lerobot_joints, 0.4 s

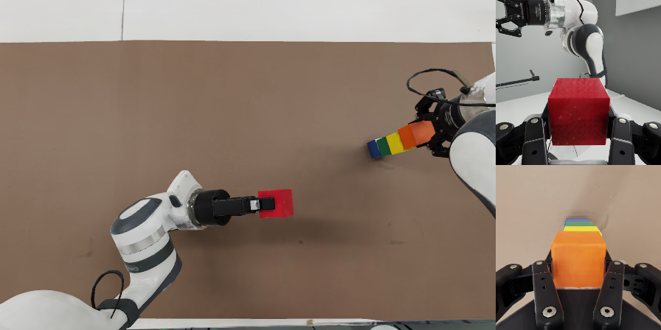R joints 1 8 1 -105 -1 113 78, 600 -386 173, -1 -2 -100, -97 -24 2, 50. L joints -24 16 -6 -133 -128 79 63, 452 -48 265, 6 -87 50, -3 50 87, 49. Camera 465 5 752, 12 -1 -99, -1 -100 1
{"right_j1.pos": 0.9, "right_j2.pos": 8.4, "right_j3.pos": 0.6, "right_j4.pos": -104.6, "right_j5.pos": -0.7, "right_j6.pos": 112.8, "right_j7.pos": 78.3, "right_grip.pos": 57, "left_j1.pos": -24.1, "left_j2.pos": 16.5, "left_j3.pos": -5.5, "left_j4.pos": -132.8, "left_j5.pos": -128.2, "left_j6.pos": 78.6, "left_j7.pos": 63.3, "left_grip.pos": 56}

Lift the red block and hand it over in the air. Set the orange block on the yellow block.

{"right_j1.pos": -0.2, "right_j2.pos": 7.1, "right_j3.pos": 1.5, "right_j4.pos": -105.9, "right_j5.pos": 0.2, "right_j6.pos": 113.0, "right_j7.pos": 77.3, "right_grip.pos": 11, "left_j1.pos": -24.3, "left_j2.pos": 15.7, "left_j3.pos": -5.7, "left_j4.pos": -133.5, "left_j5.pos": -129.0, "left_j6.pos": 78.6, "left_j7.pos": 63.7, "left_grip.pos": 10}
